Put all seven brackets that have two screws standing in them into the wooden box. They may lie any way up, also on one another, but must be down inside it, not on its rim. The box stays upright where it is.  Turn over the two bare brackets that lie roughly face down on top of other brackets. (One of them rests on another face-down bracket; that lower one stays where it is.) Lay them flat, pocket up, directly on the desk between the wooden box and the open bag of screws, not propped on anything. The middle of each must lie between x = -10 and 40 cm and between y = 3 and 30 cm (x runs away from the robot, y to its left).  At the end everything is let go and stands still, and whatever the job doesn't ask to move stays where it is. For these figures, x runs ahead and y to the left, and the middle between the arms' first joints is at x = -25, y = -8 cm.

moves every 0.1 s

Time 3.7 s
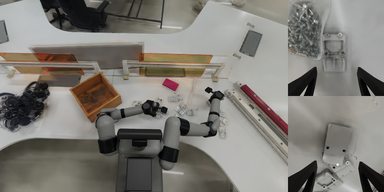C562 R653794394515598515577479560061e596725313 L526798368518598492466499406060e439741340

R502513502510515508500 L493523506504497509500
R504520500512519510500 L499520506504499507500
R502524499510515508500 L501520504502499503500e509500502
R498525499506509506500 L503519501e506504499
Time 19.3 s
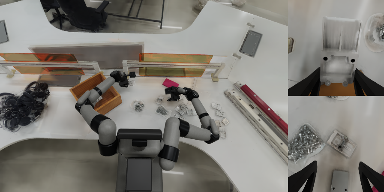C562 R554782399448585507489485598061e598726307 L469774425523597508526501403046e419707344

R524522514496505470500 L493515515494493516490
R520520512496504471500 L496514511496496510490
R517517512497505474500 L489529508497498505490
R516514512497505477500 L482545506
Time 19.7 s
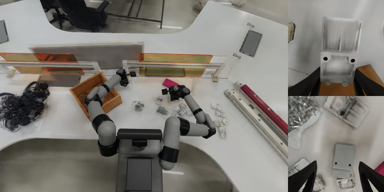C562 R563791402486599502492497600061e595726314 L465782430509600504531501405046e430708350

R511510509498503484500 L482555501e503533498
R507507508499502489500e492494514 L483556497e503534497
R505503505500501494500e497490509 L493544497
R502499504 L500534498
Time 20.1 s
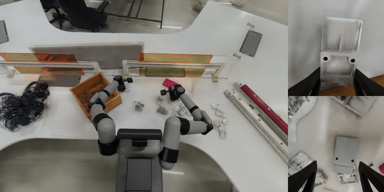C562 R565794403499600499494501600061e592725319 L458802429509600502531499405046e432719349

R501496505 L503524502
R501499502 L504521502
L503513501
Re500494502 L503506500
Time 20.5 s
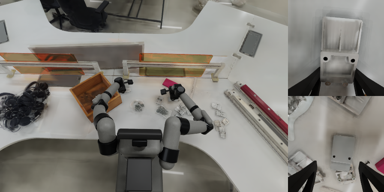C562 R565794404500600500494500600061e592724319 L459809429509600502531499405046e435722350

Re500494502 L502501501
L501500502
L500500502
L501500502
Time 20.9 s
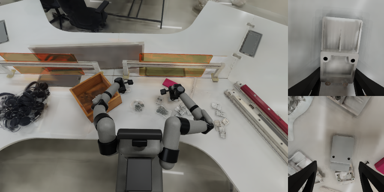C562 R565794404500600500494500600061e592723319 L459809429509600502531499405046e435722350

hold
hold
hold
hold
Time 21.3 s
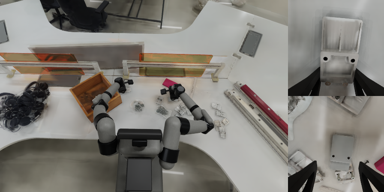C562 R566794405500600500494500600061e592723319 L459808430509600503531500405046e435722350

hold
hold
hold
R501510503500504500500 L500500500500500500514
R503519506500507500500 L500500500500500500513
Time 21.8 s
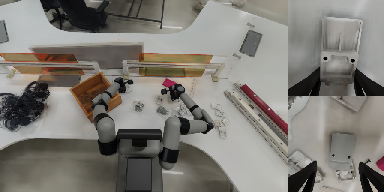C562 R567795405500600500499500600061e591724320 L459808430509600503531500405050e435722350

R500526507500507500500 L500489500500500500512
R496530505500505501500 L500479500
R496528503 L504458500
R496524501 L508443499
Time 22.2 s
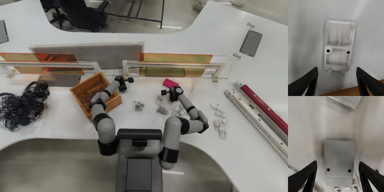C562 R568806407500600499506501600061e588729322 L461798430509600504531501405057e432717350

R496512501 L514437500
R496504501 L516439501
R497500502 L513457498
R497500502 L508471497
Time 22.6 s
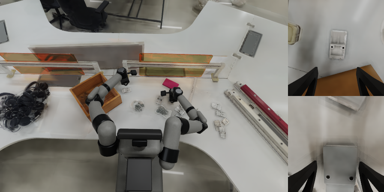C562 R568808406500600499506501600061e587731322 L468776431509599506531503405057e431707351

R497500502 L502489495
R497500502 L499499495
R498500501 L498502495
Re500497502 L498502495
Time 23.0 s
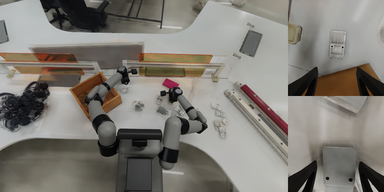C562 R567809407500600500505500600061e587731322 L468774431509599506531503405057e431705351

L498503495
L498503495
L499501497
L500501498
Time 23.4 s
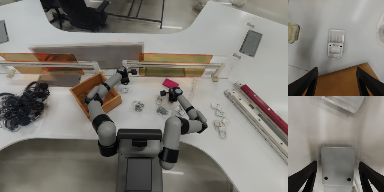C562 R567808407500600500505500600061e587730322 L468774430509600504531501405057e431705351

hold
hold
hold
hold
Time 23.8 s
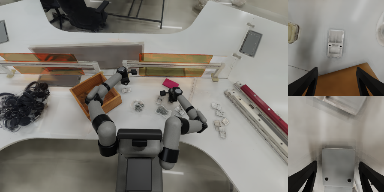C562 R567808407499600500505500600061e587730322 L468774430509600504531501405057e430705350

R501500500500500499460 L503498496502502496500
R501500500500500499460 L506496492504504493500
R501490501500500500460 L508493486507507487500
R501479501500500500460 L510489482509509482500
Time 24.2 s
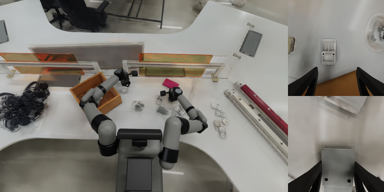C562 R567807407500600500505500600044e587729322 L473771424525597507522501403057e421708345

R501471502501500502460 L511488476511511478500
R499468503502499504460 L512490474511512477500
R500472501503499509490 L513492471511512476500
R501475501503498512490 L514490472511512476500
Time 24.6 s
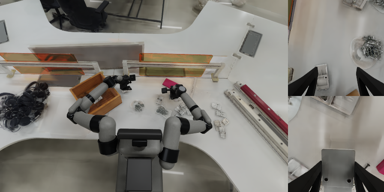C562 R566796407490599502503498600044e591724319 L481765413559580512505511401057e405713332

R497477498505496516490 L515489471511512476500
R490479494505495520490 L515489472511512476500
R480475488505494523490 L517489472511512475505
R473472484506494524490 L517488472511512475505
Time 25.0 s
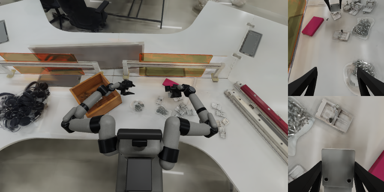C562 R560785405460591509498490599044e597722312 L489759400585552507492526404060e399720322

R467473482507494525490 L518487472511512475500
R468476481506494526490 L519485472511512475500e505535486
R467476480506493528490 L517487475510511477500e509537490
R464473480507493530490 L518489475508511478500
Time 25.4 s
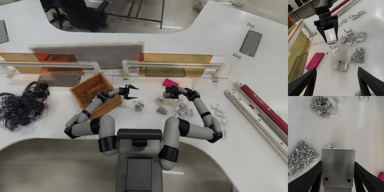C562 R546773398427568513495477597044e600722305 L495752389598520496487543411061e400731317

R463471479508493530490 L513492483506508484500
R462472479508493530490 L509493490504505489500
R462471479508493531490 L504496497502502494500
R461469481508493532490 L501498500
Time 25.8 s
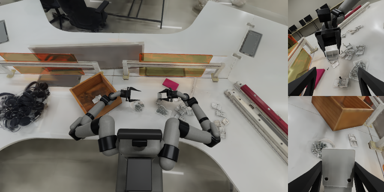C562 R531761390405529510499463593044e598730301 L499750384599507490487548413061e403737316

R461468481508492532490
R461468480508492532490
R464472480506493530490
R467475482506493528490
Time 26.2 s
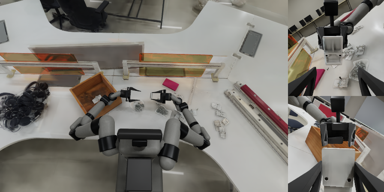C562 R516749383401487501507453588044e590744300 L499750384599507490487548413061e403737316

R476480488505495520490
R483485492504497514490
R493492495502499507490
R497497497501499503490
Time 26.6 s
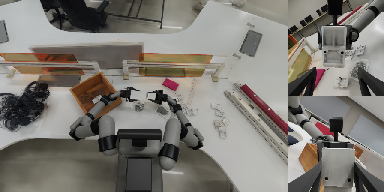C562 R510744381404472497512451586044e584752301 L498750384599507490488549413061e403738316

R499499498
R499499498
R499499499
R499499499
hold
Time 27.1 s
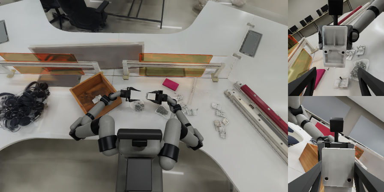C562 R510744381404471497512451586044e583752301 L498750385599507490488549413061e403738316

hold
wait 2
L509500501
L517500502
L526501502
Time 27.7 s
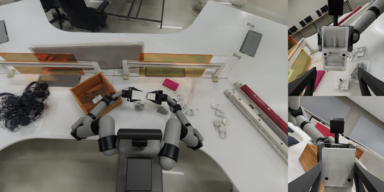C562 R510744381404471496512451586044e583752301 L502750384599506489487548413061e405740317

L529500502
L525499501
L521499500
L512500500501499501460
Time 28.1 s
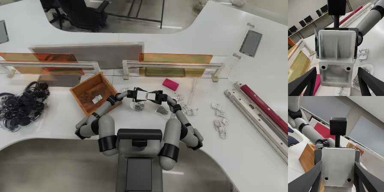C562 R510744381404471496512451586044e583752301 L511751384599506489488548413054e409743319

L505499501501499501460
L501499501500500501460
L501499500500500500460
L501499501500500500460
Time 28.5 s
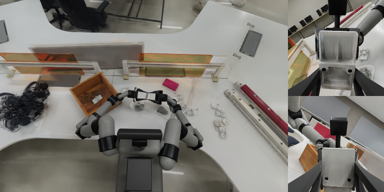C562 R510744381404471496512450586044e583752301 L512751384599507490488548413045e409743319

L501499500501500501460
L501499500
hold
hold
hold
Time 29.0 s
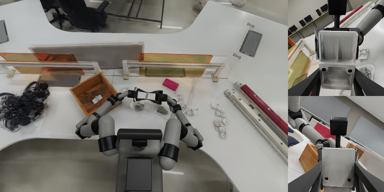C562 R510744381404471496512451586044e583752301 L512751384599507490487549414045e409743319

R499500500500500500519
R499500500500500500519
R500500499500500500517
hold
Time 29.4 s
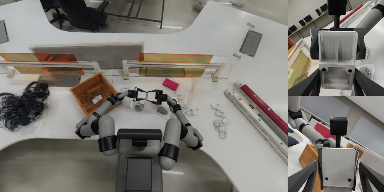C562 R510744381405471496512451586061e583752301 L512751385599508490487549414045e409743319

hold
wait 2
R509504501 L489500500
R518506501 L479500500
R527510504500501497500 L474503500499499504490
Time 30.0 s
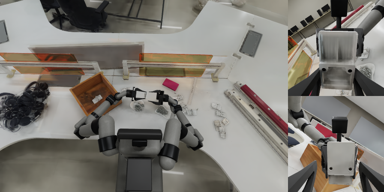C562 R514746380404471496511451586061e584751301 L508750385599507491488549414045e407740318

R530512507500501493500 L476507498498498509490
R532517511500501484500 L476512494496495519490
R534520515500502476500 L472516494494492526490
R538523519501502470500 L469517493495491531490
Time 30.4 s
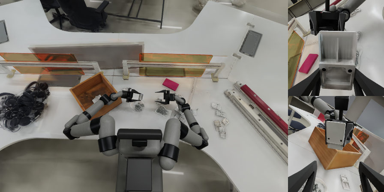C562 R526754384400494498501451587061e590744301 L498755383594534497483539410045e398726315

R540526519500502467500 L468519492494491533490
R541527519500502467500 L467520490494491533490
R542525520500502467500 L466518492495491533490
R543525521500502467500 L467517492494491533490
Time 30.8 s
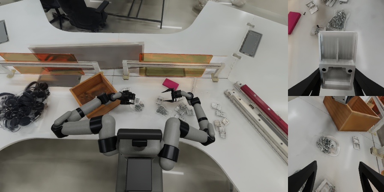C562 R542766391408539500482457588061e596733305 L486764380568573505481523405045e392708314

R543524521500502468500 L469516492494491532490
R544523522501503468500e504476514 L470516491494492532490e507482512
R544524522501503468500e501478515 L472516491494492531490e512487519
R543524522500502468500 L476512496495493530490
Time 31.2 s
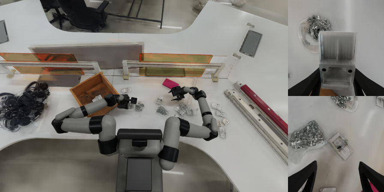C562 R560778398436577501467471590061e597725310 L473773375527596503487507401045e396702318

R542523522500502469500 L478511502496492529490
R537522521500502470500 L487513498496495521490
R536523520500502470500 L492510500498497513490
R533520518500502472500 L486523503500498507490e506500506
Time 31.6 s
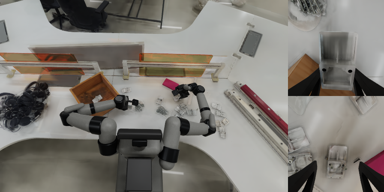C562 R578789405476597501461489591061e595724316 L467779375500600501492501400045e402704327

R528517516500502474500e491494516 L481539500e499508497
R520511512500501482500e492493514 L482551496
R513505512501501489500 L484555495
R508498510502501494500 L490546497
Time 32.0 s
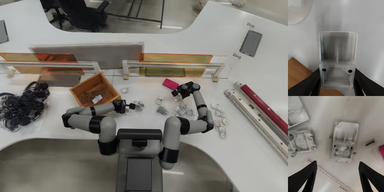C562 R586794408499600499461500592061e592723320 L460798374498600500494500400045e402710326

R500498505 L497535497
R498499502 L501525500
R499499502 L501523501
R499499502e500493503 L499514501
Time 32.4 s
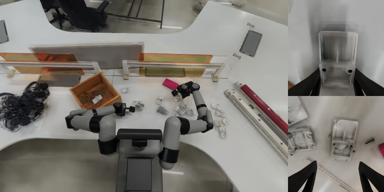C562 R586794409501600500461501592061e592722321 L460808373498600499493499400045e403716326

R499499502e500493503 L500505501
R502497502 L499500502
R502498501 L499499503
L499499502
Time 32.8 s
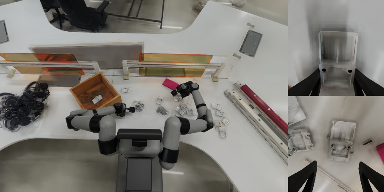C562 R585794409501600500460500592061e592721321 L460809373499600500493499400045e404717326

hold
hold
hold
hold
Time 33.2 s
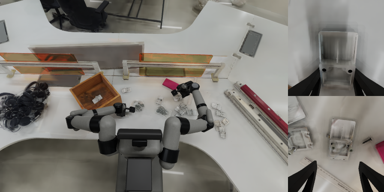C562 R586794409501600501461500592061e592721321 L460809373499600500493500400045e404717326

hold
hold
hold
hold
R500509502500504500500 L500500500500500500514
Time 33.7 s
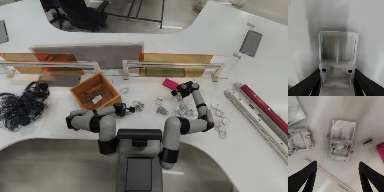C562 R586794409501600500462500592061e591722322 L460809373499600500493500400045e404717326

R501519504500509500500 L500500500500500500514
R498527504500508500500 L500490500500500500513
R495532502499505501500 L500480499
R496528501 L503459500
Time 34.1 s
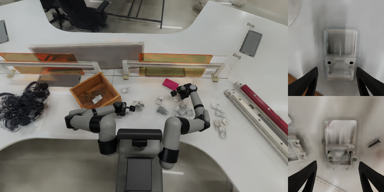C562 R587804410501600499472501596061e589726323 L461803375499600501493501400057e403713326

R496523501 L505446498
R496510503 L508439500
R497503503 L509442499
R498499502 L507457498
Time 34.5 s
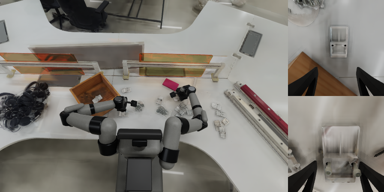C562 R587808410500600499473501596061e587728325 L465780375499600502492502400057e402702326

R499499502 L505471499
R499499502 L501487498
R499499502 L499497497
R498500501 L499500497
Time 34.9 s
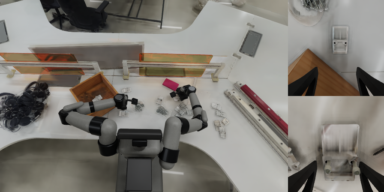C562 R587808410500600499472501596061e587728325 L466775375499600502492502400057e402698327

R498501501 L499501497
R499501500 L499501497
L499500497
L499500497
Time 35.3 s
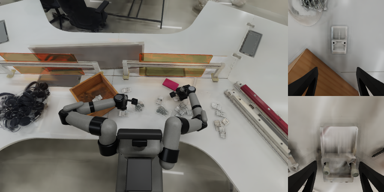C562 R586808411500600500472500596061e586728325 L466775374499600501493501400057e402698327

hold
hold
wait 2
R500500500500500500460 L504497501501501495500
R500500500500500500460 L509494502502503490500
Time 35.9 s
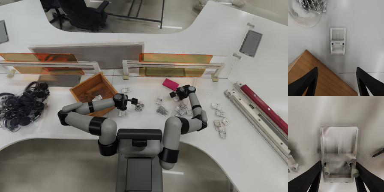C562 R586808411500600500472501596046e587728325 L467773374503600501492501400057e401698325

R500489500500500500460 L515489505505505481500
R500479500500500500460 L520487503506506475500
R501467500501500504460 L521485504507506472500e485485472
R502461500501500507460 L523486502506507470500e490481476
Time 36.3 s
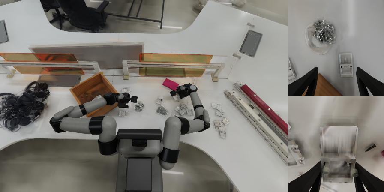C562 R585801410496600500472498596044e589725323 L478766375541591505484513402057e395697316

R502464500501500511490 L522480507508507470500
R497470500502499514490 L521478512510506470500
R477471491502498520490 L523482506507506469505
R461468482502497525490 L524482506506507468505
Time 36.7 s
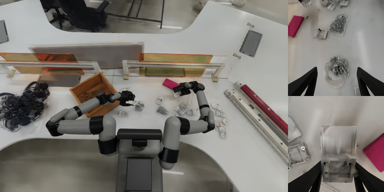C562 R579787409471596504472487595044e594721319 L488756377577564506482531406060e393697312

R450468476503496529490 L524480508507507468500
R447470476503497531490 L527479507508507468500e505537513
R446472474502497532490 L528480505507507469500e509542515
R444472474503497532490 L526480506506506471500
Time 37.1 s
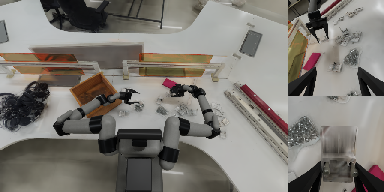C562 R555774400432573507477470592044e598720310 L498748379597525500489545412061e395710316

R444470475503497532490 L520485505504504478500
R444470475503497532490 L514490502503503485500
R444470475503497533490 L507494502502502492500
R443470474503496533490 L503498501
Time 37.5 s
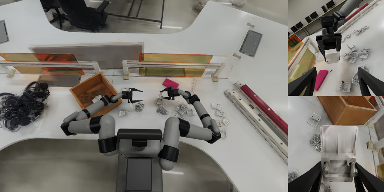C562 R533761392407536508490455589044e599725305 L502744380600508497494549413061e398720319

R445473476502496531490
R446473477502497530490
R461478484501498523490
R473484489501498516490
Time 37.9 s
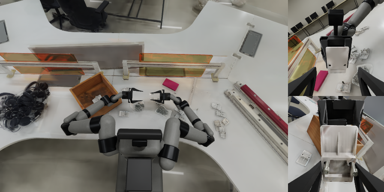C562 R515753385400502505503451587044e594736304 L503744380600507497494550413061e398721319

R487491496501499508490
R494494498500499504490
R498497498
R498497498
R498498498
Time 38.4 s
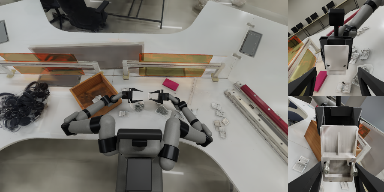C562 R513751384400498504505450586044e593738304 L503744380600507497494550413061e398721319

R498498498
R498498498
R499498499
hold
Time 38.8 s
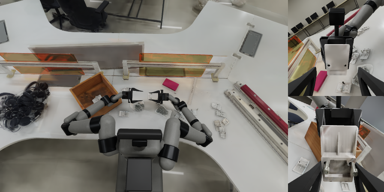C562 R513751384400497504505450587044e593738304 L503744380600507497494550413061e398721319

hold
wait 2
L508501500
L515501500
L523501500
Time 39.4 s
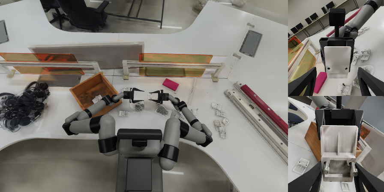C562 R513751384400496504505450587044e593738304 L506744381600507497494550413061e400723320

L527501500
L525501499
L521499499
L511499500500500500460
